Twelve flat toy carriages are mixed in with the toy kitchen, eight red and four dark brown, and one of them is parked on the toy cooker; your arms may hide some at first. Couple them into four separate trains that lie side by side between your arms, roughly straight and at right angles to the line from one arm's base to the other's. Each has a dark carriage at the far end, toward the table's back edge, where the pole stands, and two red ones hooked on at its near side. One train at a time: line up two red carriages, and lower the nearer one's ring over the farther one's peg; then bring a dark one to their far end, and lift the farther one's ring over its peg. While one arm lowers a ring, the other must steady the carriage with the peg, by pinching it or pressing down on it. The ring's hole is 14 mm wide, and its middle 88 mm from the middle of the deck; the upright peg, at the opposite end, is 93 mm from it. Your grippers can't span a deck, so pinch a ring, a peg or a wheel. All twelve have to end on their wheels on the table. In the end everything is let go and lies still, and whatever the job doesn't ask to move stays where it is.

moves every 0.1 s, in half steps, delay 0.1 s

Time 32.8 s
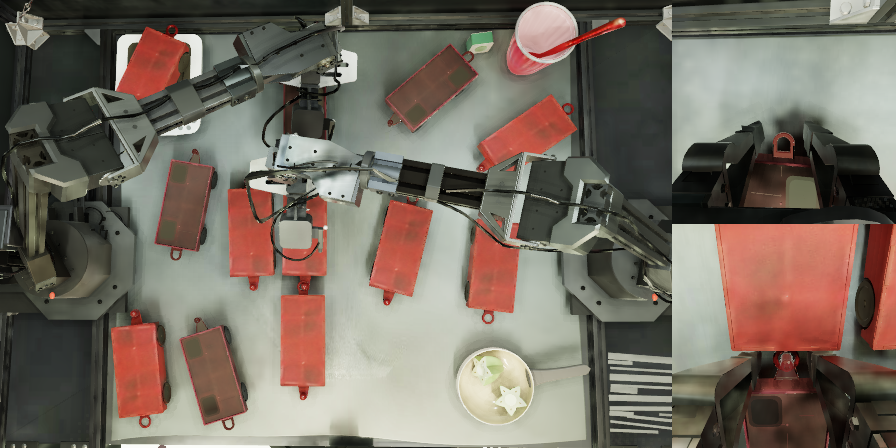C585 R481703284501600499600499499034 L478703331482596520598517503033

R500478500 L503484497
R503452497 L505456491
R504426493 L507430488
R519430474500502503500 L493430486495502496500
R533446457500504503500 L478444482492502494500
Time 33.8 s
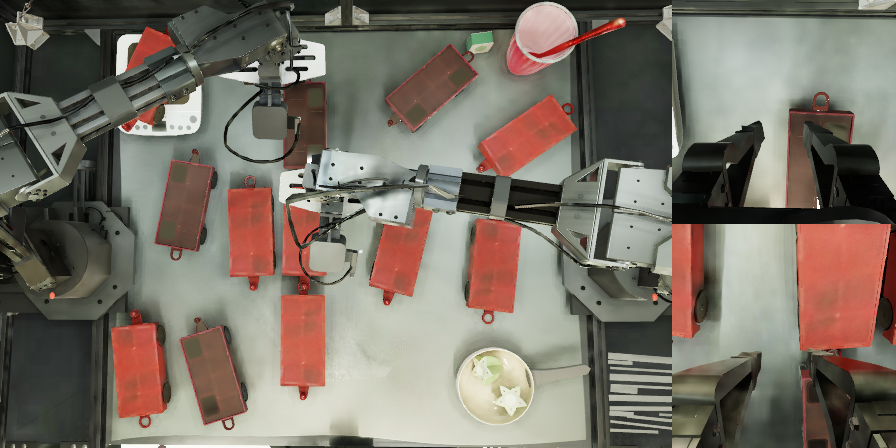C585 R498688275499600499600501492034 L465686320493599509600507505033

R639490514500522497500 L450498363486498491500
R629514513500524497500 L459508352488500495500
R615536509500522497500 L462518352490500497500
R580556501499514494500 L467544377492500501500
R550564500499510494500 L474564403494500501500
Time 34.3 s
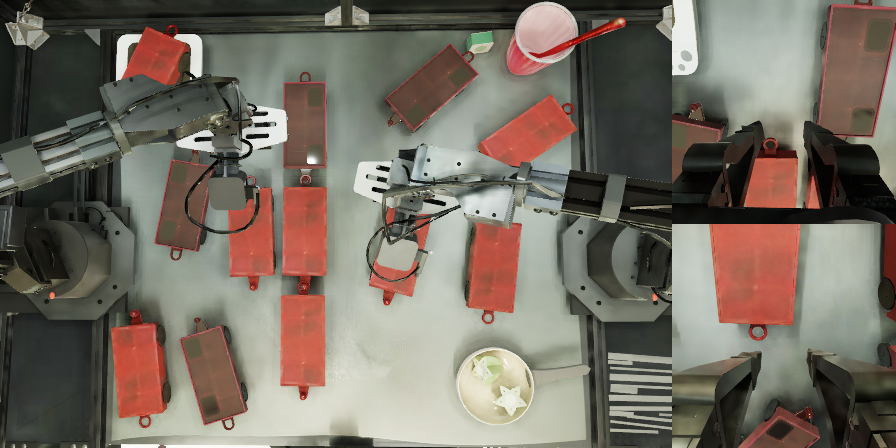C585 R521688276498600499598502478034 L458684294500600503600500506033

R530554499498506496500 L480574442495500503500
R520540501 L483570468496498505500
R517530501499502494500 L487556484496498505500
R516524500498502493500 L489546488496498507500
R516522500498500493500 L489538488495500509500
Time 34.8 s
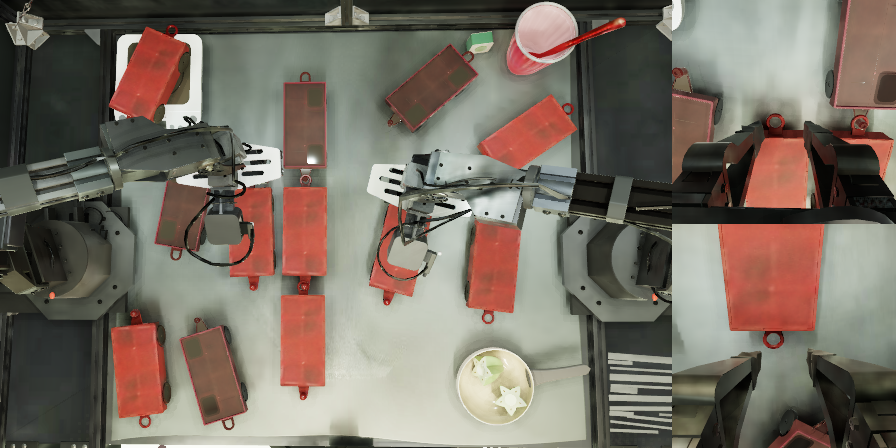C585 R524694276497600499597503476034 L456692285503600503600497506033

R513520500498502493500 L488532490497500510500
R516520500498502493500 L488530490495500509500
R516522500498502493500 L488530490495500509500
R510516500 L488530490495500509500
R507512501 L491522492498500506500
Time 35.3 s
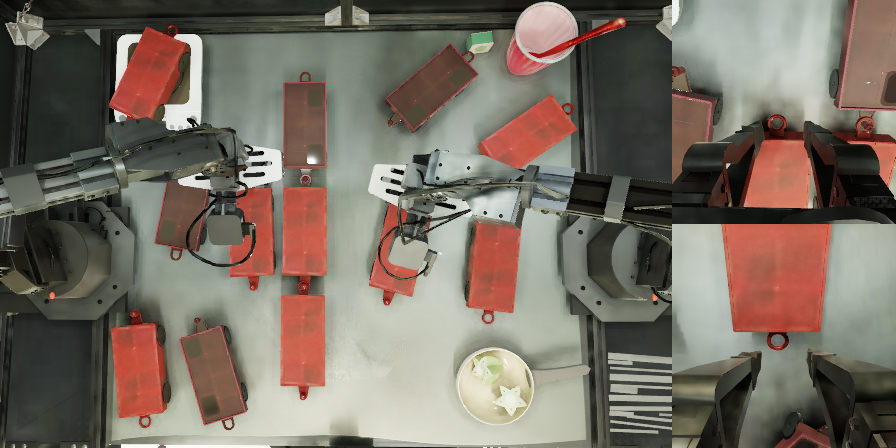C585 R525696276499600499597501475034 L456694285501600502600499506033

R503506500 L495512493
R503504500 L498506496
L498504499
hold
hold
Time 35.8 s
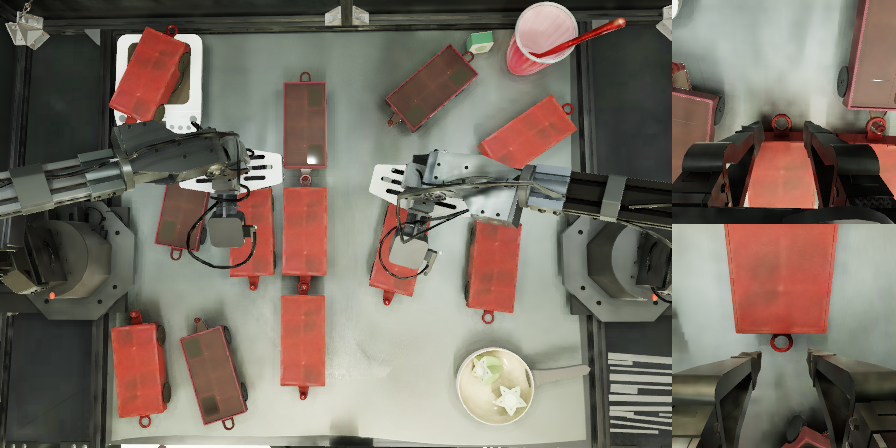C585 R525697276500600498597500475034 L455697284499600501600501506033

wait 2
R500510500 L500508500
R498518499 L498518499
R500528500 L498530499
R501534498 L500534500
R501528498 L500528500
R500520500 L500518500
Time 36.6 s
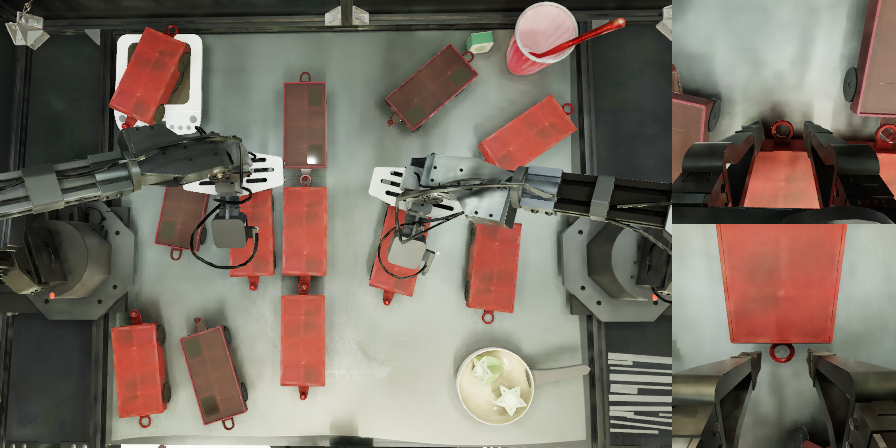C585 R526702276500600498597500475034 L455702284499600501600501506033

R500510500 L500510500
L500506500
hold
hold
hold
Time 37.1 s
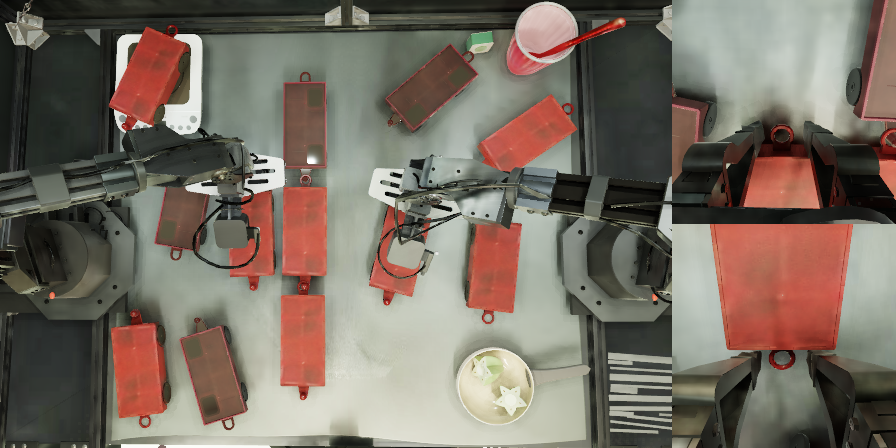C585 R526703276500600498597500475034 L455703284499600501600501506033

hold
R500498500500500500466 L498500499500500500466
R500500500500500500466 L498500499500500500466
R500500500500500500480 L500498500500500500480
R500500500500500500482 L500500500500500500480
R500498500500500500482 L500500500500500500480
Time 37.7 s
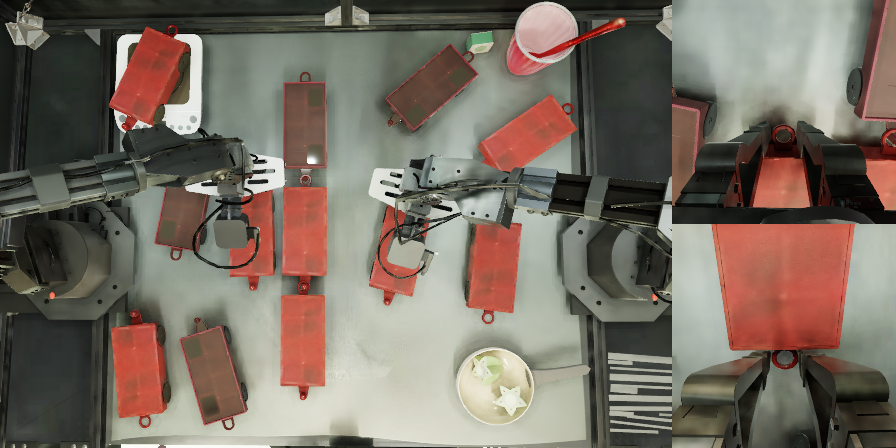C585 R526703276500600498597500475020 L455704284499600501600501506021

R498500499500500500482
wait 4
L500494500
L500488500
L502462501
L504436501
L514410496
L520400491
L532416464
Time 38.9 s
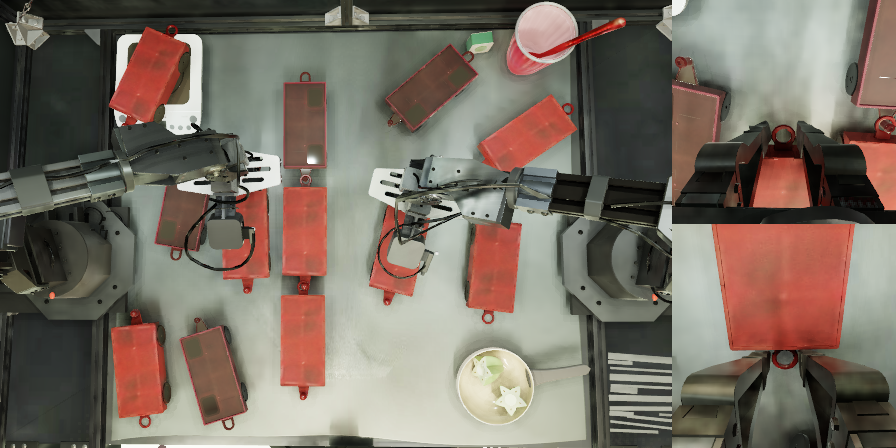C585 R526703276500600498597500475020 L454695283497600500600503507021

L543434445504504495490
R500490500 L554456415503504497490
R497482500 L561466398501504496490
R479452503500490500490 L563476386501504496490
R460422508500484503490 L563482383501504496490
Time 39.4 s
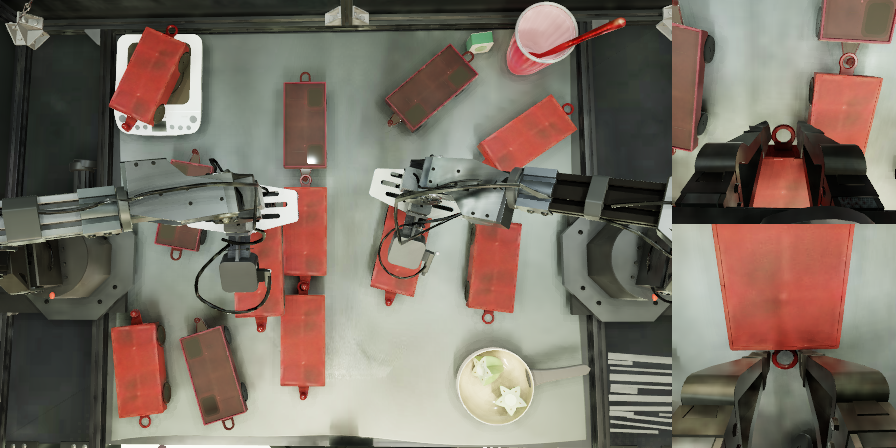C585 R526702276502600498597498476020 L464685264497600501600503506021

R429418511502474504490 L564482382500504497490
R407428512502468504490 L566482383
R401456501500472503490 L571480385500504497490
R405474492500476503490 L575482388501504496490
R429492485500484503490 L583480405499504494490
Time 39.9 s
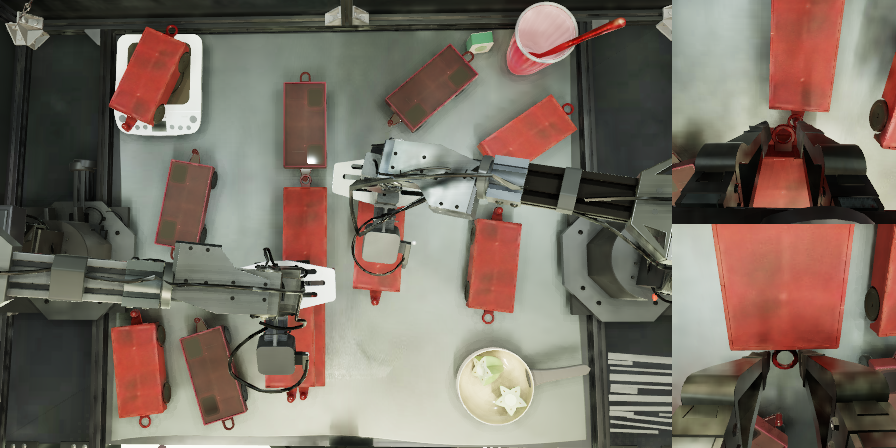C585 R511690279501600498600498492020 L475683241497600502600503505021

R450500482500490503490 L590476419499504494490
R473520486 L594476453
R485532493 L594476477
R488540495 L582486501498502496490
R495546496 L568496515497502495490
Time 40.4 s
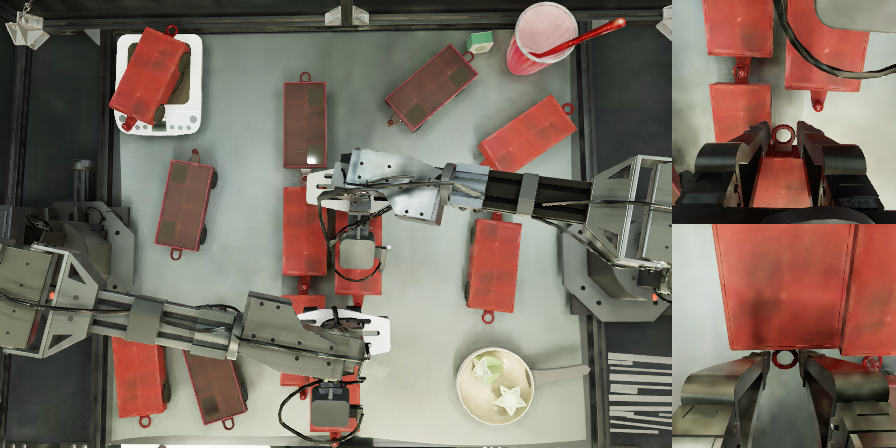C585 R503695277501600499600499497020 L493682228497600502600503503021

R499542494 L549522520498500493490
R501532496 L534538518498500493490
R501518496 L521546509499502494490
R501510496 L512552507
R501502496 L508542506
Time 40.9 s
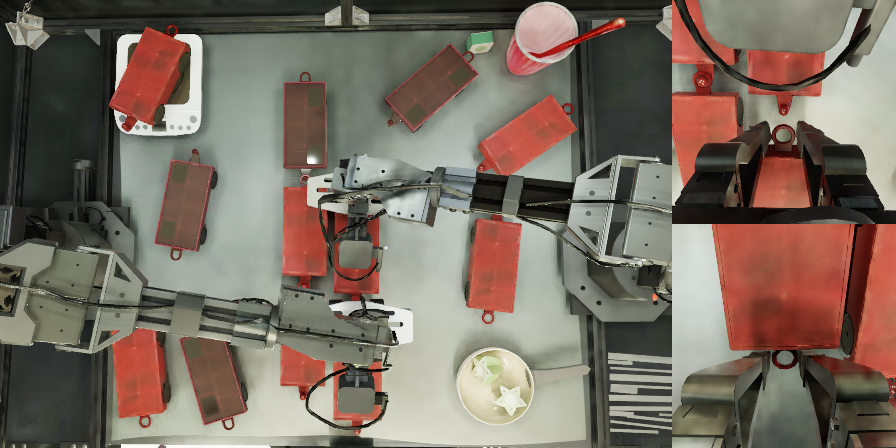C585 R502703277501600499600499497020 L500693230498600502600502503021

R501500496 L506532505
R501498496 L506516505
R500498497 L506504505
R501498496 L506496505
L505492507
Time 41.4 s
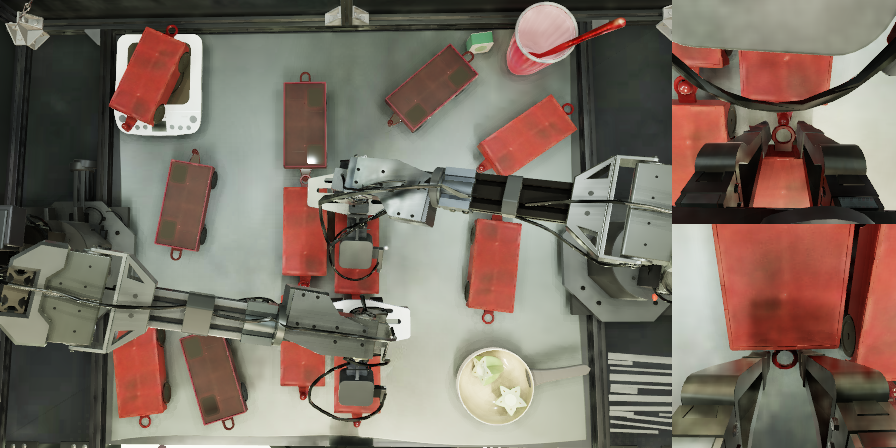C585 R502703277501600499600499498020 L500698230498600502600502503021

R500498497 L506490505
R498496499 L506490508
R497496497 L506490508
R498496499 L506490505
L505490504
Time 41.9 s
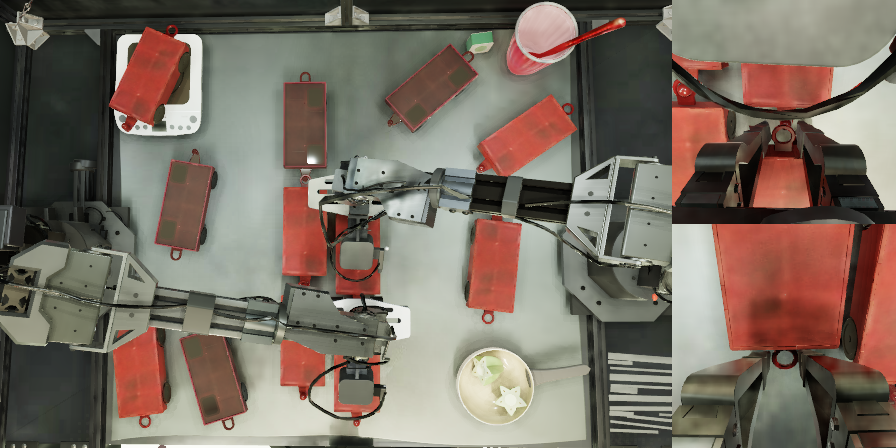C585 R503703276501600498600499498020 L500699230498600502600502502021

R499496502 L504492501
L503490500
R499496502 L503492500
L503492500
L503492500
L503492500
L503494500
L503494500
L503496500
hold
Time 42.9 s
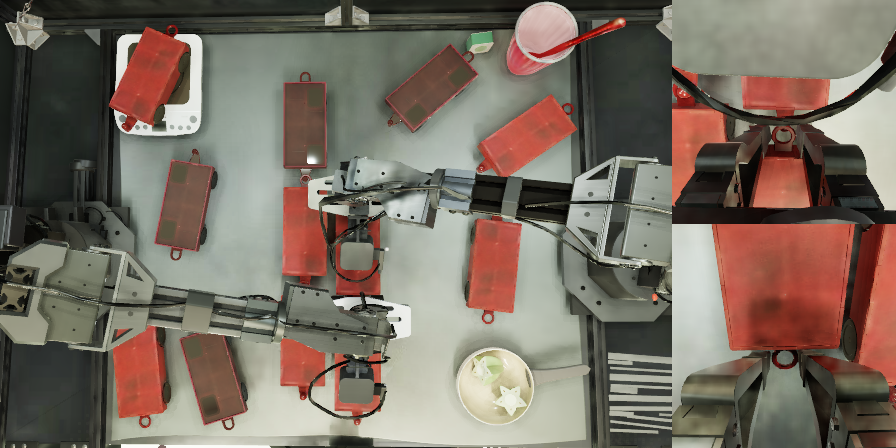C585 R503703276501600498600499499020 L500698230499600501600501502021

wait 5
L499502502
L497506503
L496508502
L495510503
L493514502
L492516504
L492518501
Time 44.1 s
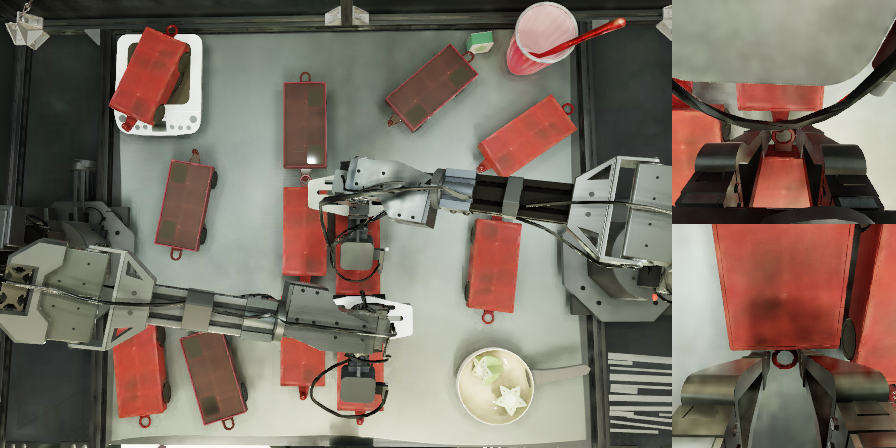C585 R502703276501600498600499499020 L501698231500600501600500502021

L492520501
L492522501
L490526500
L487528500
L489532501501500506490
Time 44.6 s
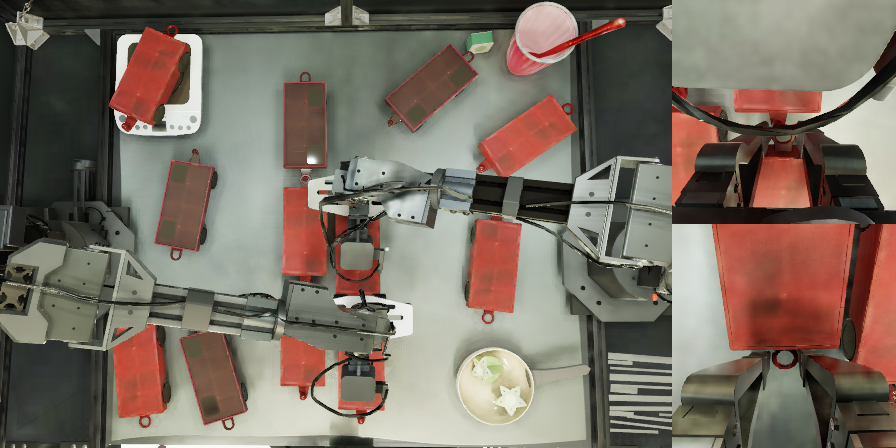C585 R502703276501600498600499499020 L502699231501600501600499502021

L486532499502500507490
L488532498502500507490
L487532500502500507490
L486532499502500507490
L486532499501500508490
